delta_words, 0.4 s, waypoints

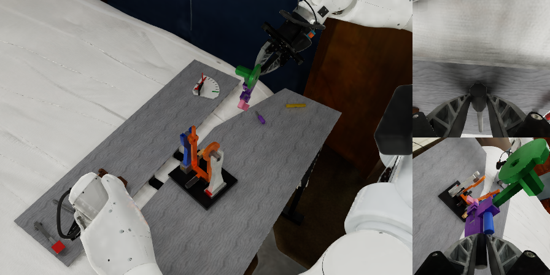R 140 607 719, -64 65 -40, -74 -67 10, 14. L -312 849 411, -40 89 24, -50 1 -87, 18. Camera 1038, 0 78 63, 100 0 0

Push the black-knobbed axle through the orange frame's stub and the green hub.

R left 20 down 56 near 22 tipnear 8 cw 5 tipleft 5 close 14 L right 18 up 27 near 4 tipaway 2 cw 1 tipright 1 close 18
